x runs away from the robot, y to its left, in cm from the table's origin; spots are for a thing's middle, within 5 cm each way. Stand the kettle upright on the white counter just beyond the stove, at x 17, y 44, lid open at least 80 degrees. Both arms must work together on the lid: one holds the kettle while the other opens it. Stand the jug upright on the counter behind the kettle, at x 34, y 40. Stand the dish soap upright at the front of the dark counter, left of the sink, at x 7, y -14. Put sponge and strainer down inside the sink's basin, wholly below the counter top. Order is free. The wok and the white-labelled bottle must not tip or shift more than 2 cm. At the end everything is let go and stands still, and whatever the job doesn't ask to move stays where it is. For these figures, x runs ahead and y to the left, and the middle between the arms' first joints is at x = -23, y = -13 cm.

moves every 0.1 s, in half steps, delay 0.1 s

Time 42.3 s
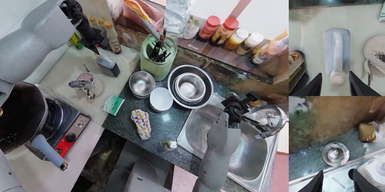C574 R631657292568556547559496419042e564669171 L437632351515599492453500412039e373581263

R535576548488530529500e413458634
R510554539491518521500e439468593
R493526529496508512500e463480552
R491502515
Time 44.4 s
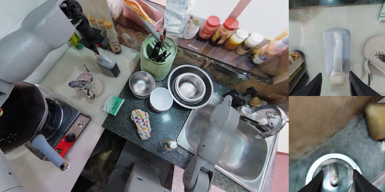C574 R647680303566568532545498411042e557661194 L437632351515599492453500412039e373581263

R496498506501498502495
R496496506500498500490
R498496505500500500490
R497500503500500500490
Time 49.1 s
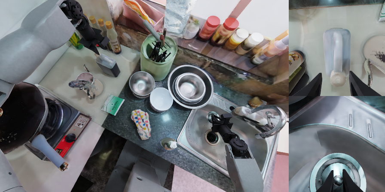C574 R606685271493566575599494514012e612647122 L437632351515599492453500412039e373581263

R463644364465396493500e598392496
R484644383469410493500e567430515
R507630413475430493500e536468529
R523590462488464492500
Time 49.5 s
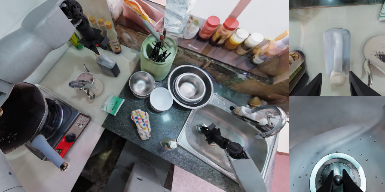C574 R597708251460577550577500563012e624635121 L437632351515599492453500412039e373581263

R513550505500490496500
R496514517
R496502512
R498500505503500501522
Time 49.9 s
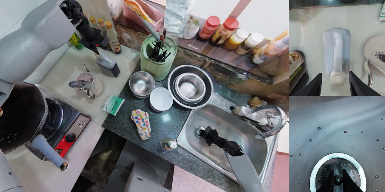C574 R599719249457579543571500571012e624636124 L437632351515599492453500412039e373581263

R500498504502500499522
R499498503502500499513
hold
hold
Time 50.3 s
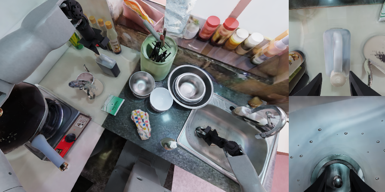C574 R599719249457579543570500571032e625635124 L437632351515599492453500412039e373581263

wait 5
R511466489
R522432480
R552410468496502502511
R575406462494506502511
R596418465493512505518
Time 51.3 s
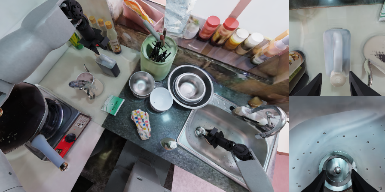C574 R603704246455578544571501570039e630627120 L437632351515599492453500412039e373581263

R604436463492514508513
R604440470491516510507e524442475
R604438474491516510500e519446479
R600434485492518508500
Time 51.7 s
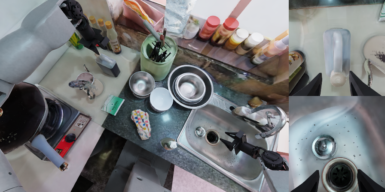C574 R624688242455576547578507563054e636613114 L437632351515599492453500412039e373581263

R596430491494520507500
R593424500496522506500
R594418508495522504500
R592416512495522504500
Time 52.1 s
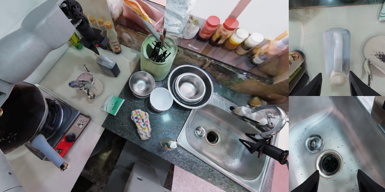C574 R642673242458575551585514550054e640603113 L437632351515599492453500412039e373581263

R591412516498524505500
R588410520498524505500
R589414522497524503500e505498517
R577424540499524503500e501524534
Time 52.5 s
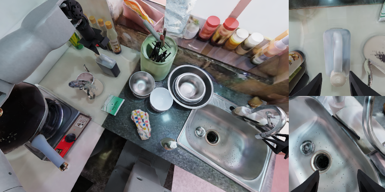C574 R660657244464576555592519535054e642598115 L437632351515599492453500412039e373581263

R564436556498524501500
R547456571496524502500
R543456588496526502500e499552587
R543456603496528500500e499552602
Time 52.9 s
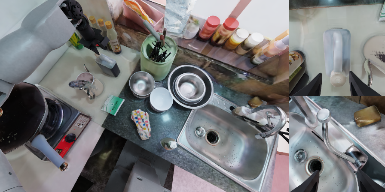C574 R671648251471577557596519522054e643602121 L437632351515599492453500412039e373581263

R546458615497530497500e498548616
R541464619497530497500e496544621
R534470623497530497500e500526621
R528476620496528495500e507500612
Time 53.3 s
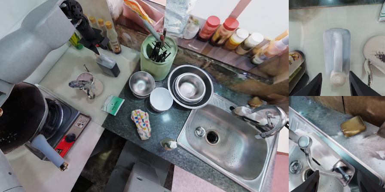C574 R676645262479578559598518510054e643608132 L437632351515599492453500412039e373581263

R527478617496528495500e513474605
R527494617495532493500e512472601
R528510619496534491500e504486602
R521536613498536490500e493508598
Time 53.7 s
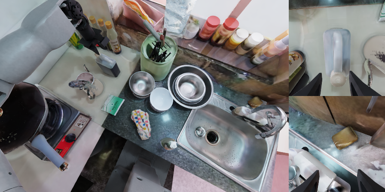C574 R679646274487580559599517499054e643609143 L437632351515599492453500412039e373581263

R511558606500534489500e483526589
R493570583501526493500e478538568
R477568553503516497500
R483564527501512497535
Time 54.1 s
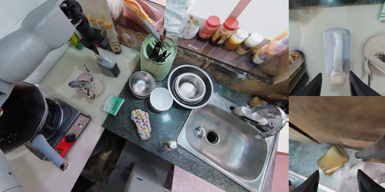C574 R682656290505580560597510479054e640612156 L437632351515599492453500412039e373581263

R495560515501512497535
R497534508500506500521e496506506
R494514502e503494501
R503494501
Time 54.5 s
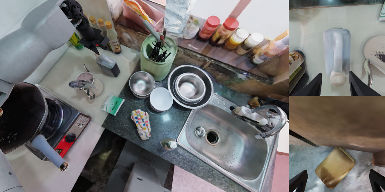C574 R679667293510580559596508473088e637618158 L437632351515599492453500412039e373581263

R510484502
R504490500
hold
hold
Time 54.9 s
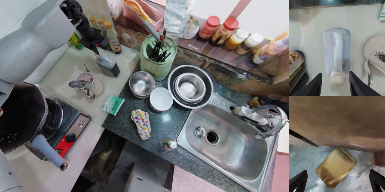C574 R680666293510580560596508473088e638617159 L437632351515599492453500412039e373581263

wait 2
R498510505
R496522510500498500500
R493534514
R488540514
R486544512e499498513
R490546508e500496511
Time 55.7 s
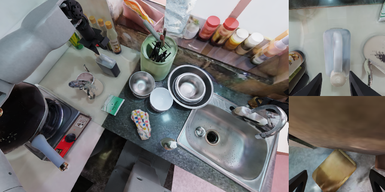C574 R680672295510579560596508473088e637618161 L437632351515599492453500412039e373581263

R500530504
R505516507
R502518506
R498524505
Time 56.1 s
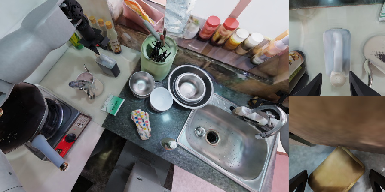C574 R680678295510580560596508473088e636618162 L437632351515599492453500412039e373581263

R492518506
R493512503
R496506502500498500495e505490502
R498506501500498500495e505488502
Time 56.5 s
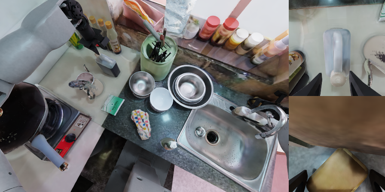C574 R679681296510579560596508474087e636619163 L437632351515599492453500412039e373581263

R501498502500500500490
R501498502500500500490
R498502501498500501490
R497504499498500501490
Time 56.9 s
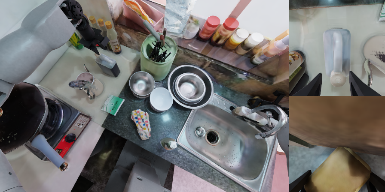C574 R679681296509579560596508474075e636618163 L437632351515599492453500412039e373581263

R500500500500500500495
R498500501500500500495
R500482500500500500495
R502464499500500500505
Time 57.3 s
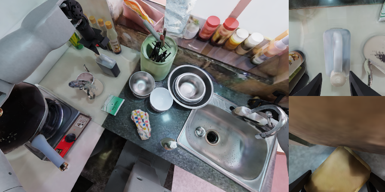C574 R679681296509580560596508474075e637618163 L437632351515599492453500412039e373581263

R505450496
R508446494
R508448494
R507452495
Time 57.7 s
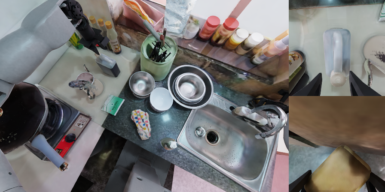C574 R679673295509580559596508474075e638615162 L437632351515599492453500412039e373581263

R504472498e512478493
R502488499e509482496
R504492500
R504496500
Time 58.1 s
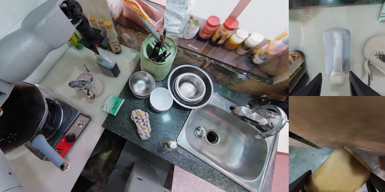C574 R679669295509580559596508474075e640612160 L437632351515599492453500412039e373581263

hold
hold
R510490476
R521482452497502499500
R533478434495502498500
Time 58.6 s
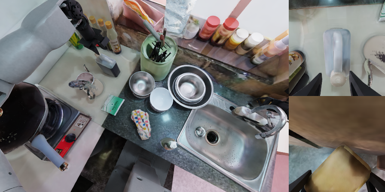C574 R679667293509580560596508475075e641610158 L437632351515599492453500412039e373581263

R535482429493504499500
R531482433494504500500
R525482435494502500500e519458451
R527480435493502499500e518454449
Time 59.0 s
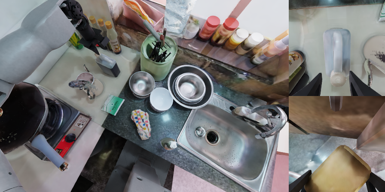C574 R685662281510582557596507472075e644605148 L437632351515599492453500412039e373581263

R534470432495502498500
R537462433497502499500
R535468427496504500500
R519486427493504499500
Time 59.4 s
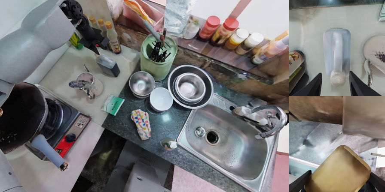C574 R691657268512583554596506471075e647597138 L437632351515599492453500412039e373581263

R503502429493504499500
R491510432494504500500
R485512433494504500500
R477516440496504500500
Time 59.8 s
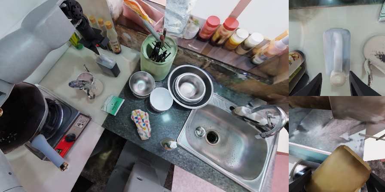C574 R691656256513585551595505468075e647590128 L437632351515599492453500412039e373581263

R473520446497504499500
R463532453497504499500
R454542456496504500500
R444546454496504500500
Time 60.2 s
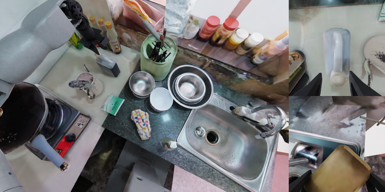C574 R686659246516585550593503465075e647585119 L437632351515599492453500412039e373581263

R441546453497506499500
R437556453
R440562454497506499500
R437578463499506498500
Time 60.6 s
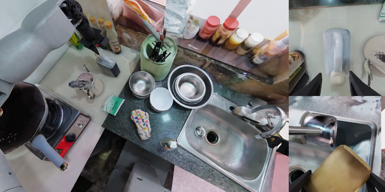C574 R674668239519585549592502461075e646582113 L437632351515599492453500412039e373581263

R434592471502506499500
R439610484504506500500
R440624497507504501500
R440628506507502501500
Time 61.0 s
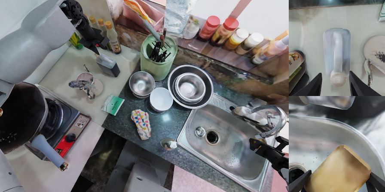C574 R664685234524583551590501456075e645586113 L437632351515599492453500412039e373581263

R444628506506504500500
R453616507506504500500
R455606506505502502500
R471584503
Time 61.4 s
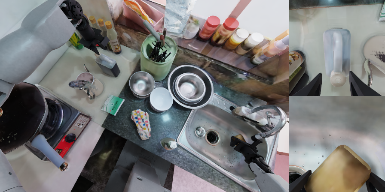C574 R655708236526580555589503454075e643600119 L437632351515599492453500412039e373581263

R485564500500502500500
R494534500
R497514499
hold
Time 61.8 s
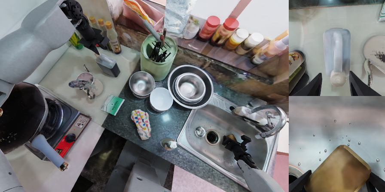C574 R651719236525580555588504453075e641607122 L437632351515599492453500412039e373581263

hold
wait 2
R499500498500500500515
R501500497500500500515
R499502498500500500510
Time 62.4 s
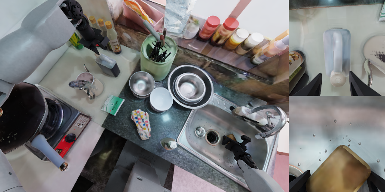C574 R651719236526580555588504453083e641607122 L437632351515599492453500412039e373581263

hold
hold
hold
R495466489
R492432480
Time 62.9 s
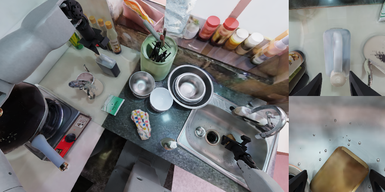C574 R651719236526580555588504453088e641606121 L437632351515599492453500412039e373581263

R492400471
R497390467
R497400467
R495412472
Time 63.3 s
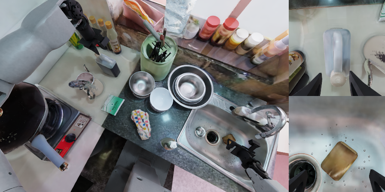C574 R649701230526580555588504453088e643594114 L437632351515599492453500412039e373581263

R500448485
R503480497
hold
hold
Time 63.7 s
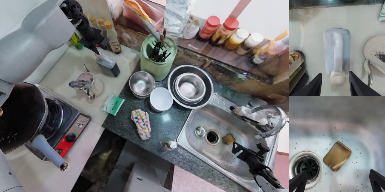C574 R648692227526579555588503453088e644585110 L437632351515599492453500412039e373581263

hold
hold
hold
hold
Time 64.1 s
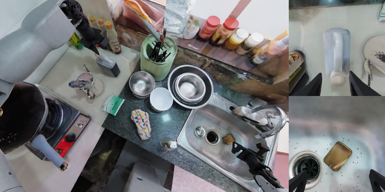C574 R648692228526579555588503453088e644585110 L437632351515599492453500412039e373581263

hold
hold
hold
hold
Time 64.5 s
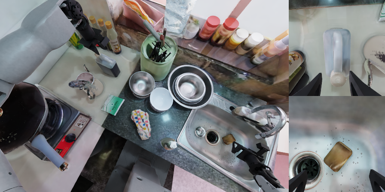C574 R648692228526579555588503453088e644585110 L437632351515599492453500412040e373581263

hold
hold
hold
hold
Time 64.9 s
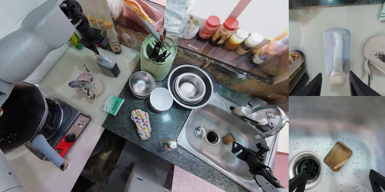C574 R648692228526579555588503453088e644585110 L437632351515599492453500412040e373581263

done
